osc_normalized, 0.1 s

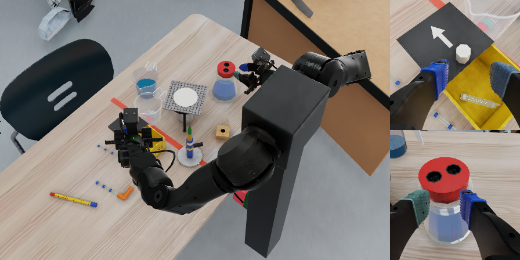R 294 -301 140, 94 5 -34, 5 -100 -1, 31. L 414 80 108, 53 -57 -63, -73 -68 1, 41. Camera -186 544 1206, 35 -44 -83, -78 -63 1

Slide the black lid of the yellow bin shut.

[0.000, 0.000, 0.000, 0.000, 0.000, 0.000, -0.56, 0.043, -0.032, -0.054, 0.000, 0.000, 0.000, 0.23]
